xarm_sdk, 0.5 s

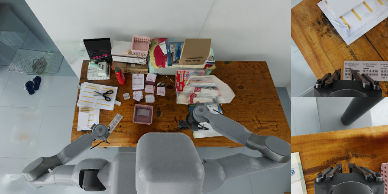R 285 -236 140, -8 21 -97, 12 97 20, 18. L 257 317 35, 12 17 -98, 84 -54 0, 25. Camera 35 24 1322, 38 -2 -92, 0 -100 2
right.set_servo_cartesian([285.1, -235.6, 140.4, 168.1, -5.7, 174.0])
right.set_gripper_position(170)
left.set_servo_cartesian([256.9, 317.1, 35.1, 179.7, -12.2, 57.1])
left.set_gripper_position(234)

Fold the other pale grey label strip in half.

right.set_servo_cartesian([285.4, -235.5, 140.5, 168.1, -5.6, 174.1])
right.set_gripper_position(172)
left.set_servo_cartesian([253.8, 317.3, 20.6, 179.9, -12.0, 57.3])
left.set_gripper_position(232)
